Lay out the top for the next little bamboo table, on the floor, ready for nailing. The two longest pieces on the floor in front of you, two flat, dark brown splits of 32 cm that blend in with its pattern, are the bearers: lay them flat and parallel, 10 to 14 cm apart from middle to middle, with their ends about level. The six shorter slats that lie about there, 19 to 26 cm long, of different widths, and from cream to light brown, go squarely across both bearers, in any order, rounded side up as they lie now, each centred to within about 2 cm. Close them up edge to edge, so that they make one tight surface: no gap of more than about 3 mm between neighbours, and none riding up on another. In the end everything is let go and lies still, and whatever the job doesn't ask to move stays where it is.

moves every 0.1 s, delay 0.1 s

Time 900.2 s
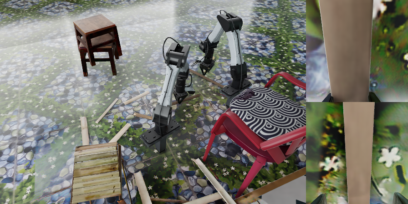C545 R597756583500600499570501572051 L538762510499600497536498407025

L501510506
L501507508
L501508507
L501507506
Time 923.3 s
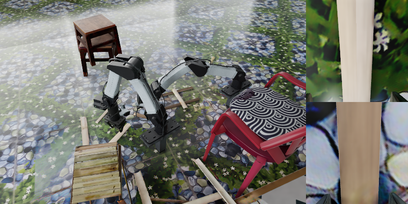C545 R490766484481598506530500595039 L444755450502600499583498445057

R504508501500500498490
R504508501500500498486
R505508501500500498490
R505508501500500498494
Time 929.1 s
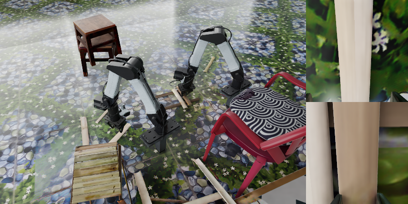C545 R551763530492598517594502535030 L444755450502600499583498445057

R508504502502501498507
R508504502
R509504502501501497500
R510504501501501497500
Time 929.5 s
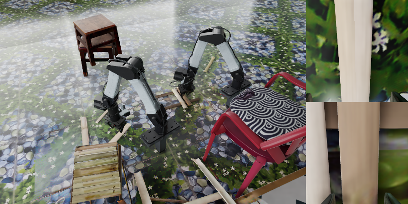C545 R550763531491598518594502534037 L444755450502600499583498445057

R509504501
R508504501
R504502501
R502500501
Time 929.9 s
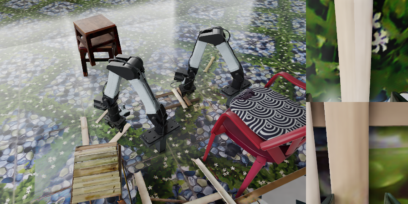C545 R552764531493598518594500534037 L444755450502600499583498445057

R502500500
R502500500
hold
R502500500
hold
hold
R502500500
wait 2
R498487501501500501500 L502511505
R495473503501500503500 L505521510
R497457504 L504529509
R494445506500501504500 L500529508
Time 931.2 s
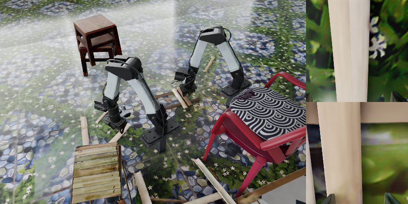C545 R554760531495598519594498533037 L447760450505600497583494444057

R504451521499504504500 L494521507502500504495
R518462534497507502500 L490514507502500505495
R533480552495511500500 L490509507502500505500
R541491559493512501500 L492508506502500504500
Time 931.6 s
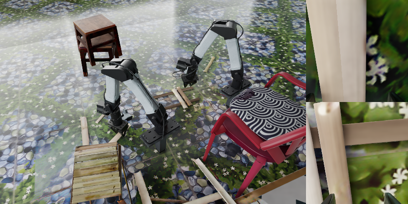C545 R560748543495598520598500521037 L447766451504600497583495444053

R540496563492512502505 L494506506501500503500
R536496564492510504505 L494503505
R530495566493509506507 L495502505
R527497569494508506500 L495501505
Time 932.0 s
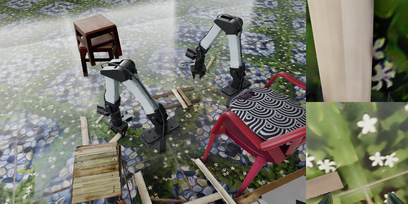C545 R578748565502599513600499498043 L447767451504600498583495444053

R527497570494509506505 L495502505501500502491
R529497570494509505500 L495502505501500502491
R530496570494510505500 L496502504501500502486
R531496569494510505500 L497502503501500501490
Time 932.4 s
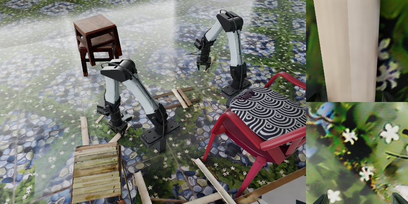C545 R593749590502600508598500479048 L445767452502600498583497444040

R532496568494511504500 L499502502500500500485
R533496567494512504500 L501502501500500499490
R532498564493512503500 L498488502501500501495
R532499560493513503500 L493474504502500503495
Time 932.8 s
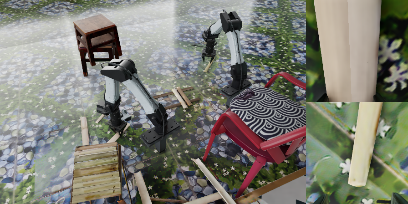C545 R607749616503600505592499462048 L445767452501600499583498444031

R523507543493509503500 L498470501501500501495
R514513526493507503500 L502467499500500499505
R502516505494503503500 L505477498
R495515499496501504500 L507486497
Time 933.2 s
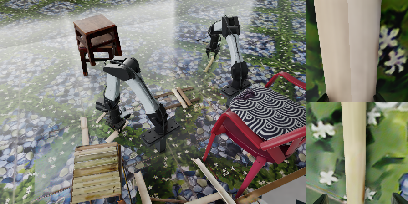C545 R618754628504600499588496452048 L445761452501600498583498444031

R490507498498500504500 L504490499
R490502502500499504500 L501491500
R489501503501499504500 L499491501
R489500504501499504500 L498491501
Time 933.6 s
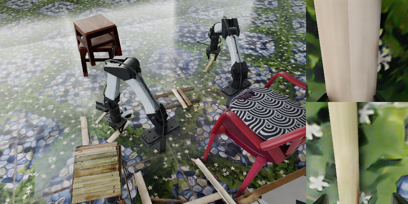C545 R618755627504600498588495452048 L446760452503600497583496444031

R489500504501499504500 L498491501
R489500504501499504500 L498494501
R491500504501499504500 L500498500
R492499505501499503500
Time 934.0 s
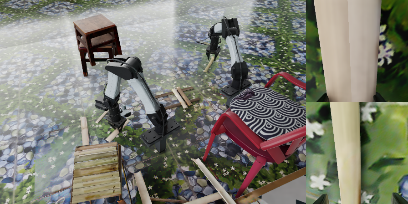C545 R616756627501600497588498452048 L445758452502600498583498444031

R494498504
R496498503
R498499500
hold
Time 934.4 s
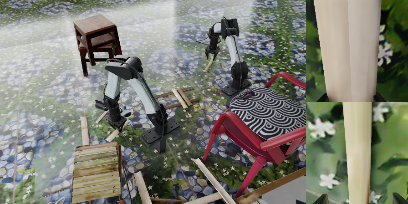C545 R615755628500600498588499452048 L445758452502600498583498444031

hold
hold
L507495506500498500500
L515490513500496500500
L533485529500489500500
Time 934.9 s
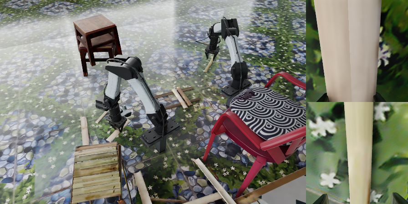C545 R615755628500600498588499453048 L447758453503600498584497445031

L546481543500484501500
L557487552500478501500
L561493554500472500500
L562498553500468500500
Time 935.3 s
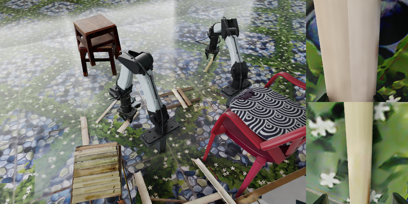C545 R615755628500600498588499453048 L468753471502600498589498454031

L561499553500465501500
L560499555500464501500
L558499558501464501500
L557501559501464501500
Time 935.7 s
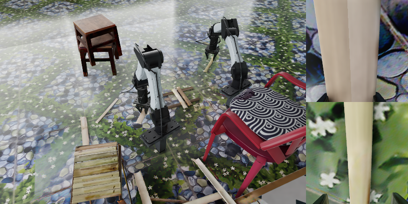C545 R615755628500600498588499453048 L487753486501600498596499473031

L559502556500464501500
L560503555499465501500
L560503555498465501500
L559503554498466501500
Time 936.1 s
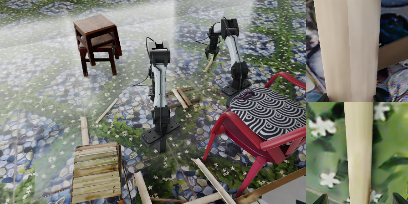C545 R615755628500600498588499453048 L508753506501600500600499499031

L558504552498467501500
L548516540497471502500
L538528529495475503500
L519532513495482503500
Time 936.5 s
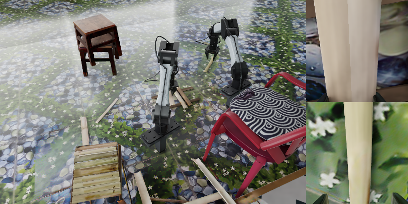C545 R615755628500600498588499453048 L528755523502600501597497523031

L506529504496487503500
L499517501499492503500
L498508505501495502500
L498505508502497502500
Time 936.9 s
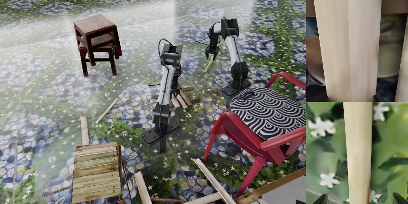C545 R615755628500600498588499453048 L529761522501600496595500533031

L498505508502498502500
L498509507502499502500
L498513507502499502500
L497512507502499502514
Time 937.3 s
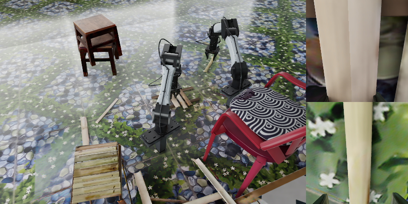C545 R615755628500600498588499453048 L530762522501600496594500533031

L498509507502499502511
L498505508502499502507
L498504508503500502500
L498504507502500502500
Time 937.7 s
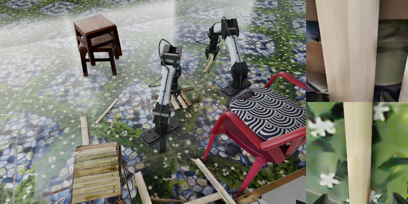C545 R615755628500600498588499453048 L530763523501600497594500534043

L497505505
L497504504
L497503503
L498501502
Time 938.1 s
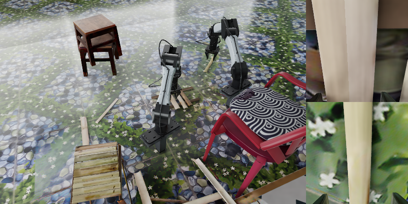C545 R615755628500600498588499453048 L529765523500600497594501534043

L499500502
hold
hold
hold
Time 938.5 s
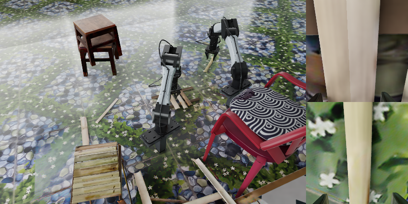C545 R615755628500600498588499453048 L529765524500600498594501534043

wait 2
R502510500 L501484503502500500500
R505520501 L502469506503500499500
R504528500 L499454504503500499500
R502536499 L497440502
R502534497499499500496 L481441493
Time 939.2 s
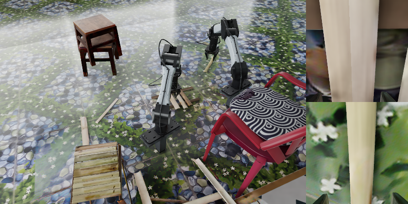C545 R615759629500600499588500453048 L529758525500600499594501534043

R502528497 L465452480501501500500
R502521499 L440474462497501501500
R502520499 L426490454496502501500
R503519497 L422496453497504500500
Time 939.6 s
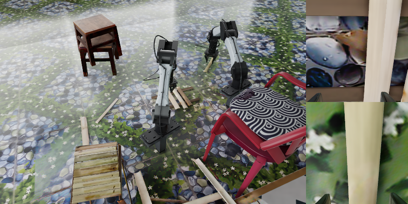C545 R615764629500600500589500454045 L514749516500600498593501537043

R502517495 L424494460501506500500
R503514496 L427491467504508499508
R502511497 L427490469505509500508
R502512496499501500490 L427491468505510500509
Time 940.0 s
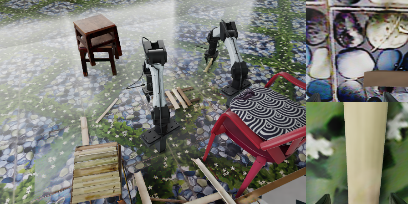C545 R615765629500600499589500454045 L488749502501600494592501539050

R502512496499501500490 L427492466505510500505
R502511496499501500486 L427492465504510501507
R503510495498501500491 L427491465504511501505
R502506495498501500486 L428490465504511501506
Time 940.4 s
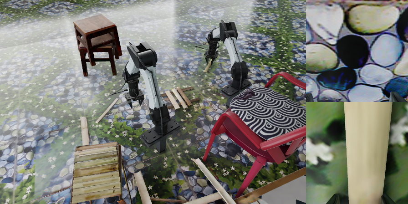C545 R615767630500600500589500454027 L463750489502600495592500539058

R502506495498501499490 L427490466503511501500
R502486499501501500494 L426492467503511501500
R501467504503500500495 L429497464501511499500
R501467499500500500495 L433500459499511497500
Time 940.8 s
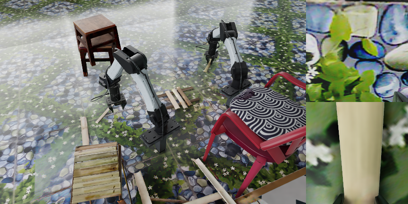C545 R615767629500600499589500454023 L432748477499600500593501538061

R501467497498500500505 L435500458499511496500
R500468500 L436498459499510496500
R499469504 L437497459499510496500
R499470508504500500500 L441499461499509496500
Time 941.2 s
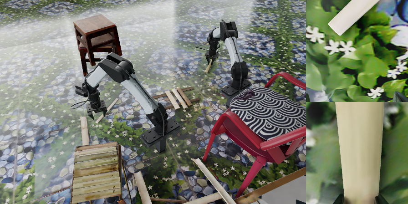C545 R616766626500600495589497454023 L405748464497600499594503535061

R498470510504500500500 L445502462499509495500
R498470510504500500500 L463510470499508494500
R498473511505500500500 L479517478500507493500
R498480510505500500500 L499519488500506492500
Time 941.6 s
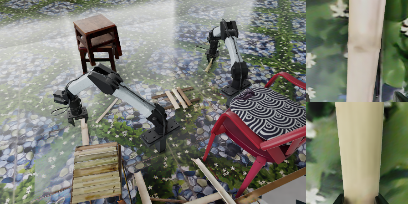C545 R616761626500600496589498454023 L388751455497600499594504533061

R499489507503500500500 L508517495500505493500
R499499502 L509509500501504495500
R499505499 L506502502501504497500
R499505499 L505499502502503498500
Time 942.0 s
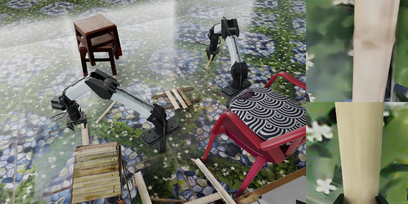C545 R616757628500600499589499454023 L389755453501600497595500530061

R499505499 L505499503502503498500
R499505499 L504499502502502498500
R500505499 L505499503502502498500
R500505499 L505499502
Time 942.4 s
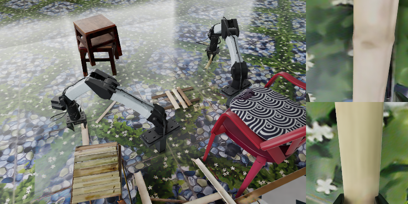C545 R616757629500600499589499454023 L389755453501600497596500529061

R500506498 L504499503
R500506497 L503499502
R500506497 L503499502
R500506497
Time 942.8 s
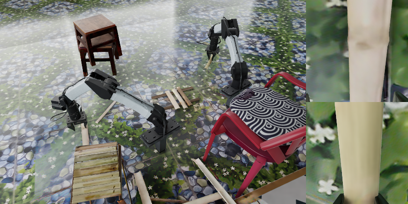C545 R616757629500600500589500454023 L390755454503600499596498528061

R500505497
R500503499
hold
hold
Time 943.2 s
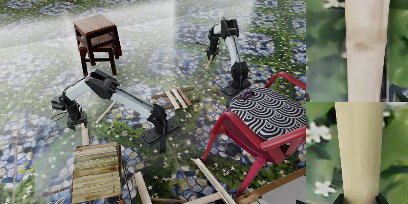C545 R616758628500600498589499454023 L390755454503600499596497528061

R496496492500498500500
R491492484500496500500 L499498499
R480488463500491500500 L499498499
R468477452503486501500 L498498500
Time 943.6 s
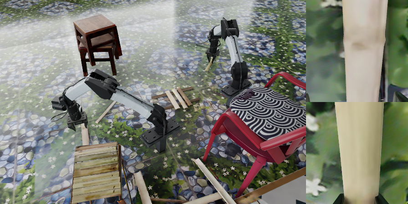C545 R616763620501600492589495455023 L391756454504600499596497528061

R456469451508481502500 L498498500
R451471455511479503500 L498498500
R451479455512479504500 L498498500
R454487450509479504500 L498498501
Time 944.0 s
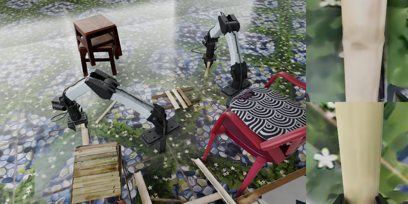C545 R602757597503600492596495473023 L391756454504600499596497528061

R455490446508480504500 L498498500
R454490446508480504500 L498498500
R453489445508480505500 L498498500
R452489445507481505500 L498498501
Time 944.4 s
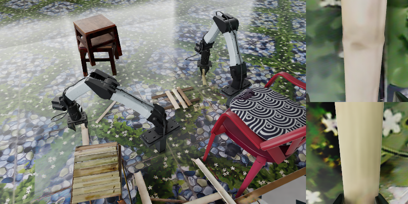C545 R588757575504600493600496497023 L391756454504600499596497528061

R453490443507483505500 L498498500
R453491441506484505500 L498498500
R454492439505485505500 L498498500
R455492439504485505500 L498498501
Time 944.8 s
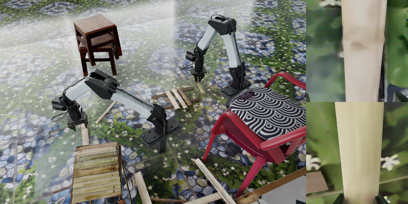C545 R574756553504600497598496521023 L391756454504600499596497528061

R463504448503489504500 L498498500
R472514456502492503500 L498498500
R484520476501497503500 L498498500
R494523489 L498498501
